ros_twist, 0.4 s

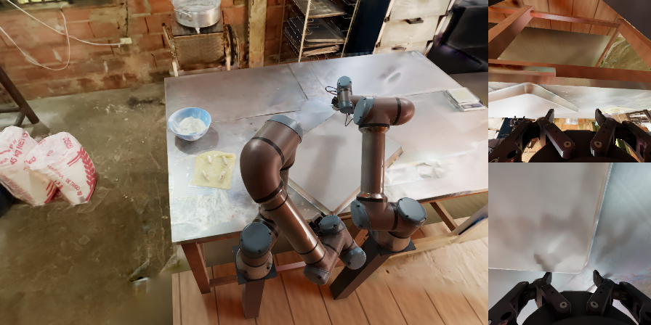R 833 -451 21, 25 -34 -91, 82 58 0, 88. L 116 28 85, 84 9 -53, -10 100 0, 88. Camera -418 432 1167, 63 -12 -76, -19 -98 0

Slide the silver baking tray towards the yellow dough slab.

right_twist: {linear: {x: 0.005, y: 0.019, z: 0.000}, angular: {x: 0.00, y: 0.01, z: 0.03}}
right_gripper: {position: 0.088}
left_twist: {linear: {x: 0.000, y: 0.000, z: 0.000}, angular: {x: 0.00, y: 0.00, z: 0.00}}
left_gripper: {position: 0.088}
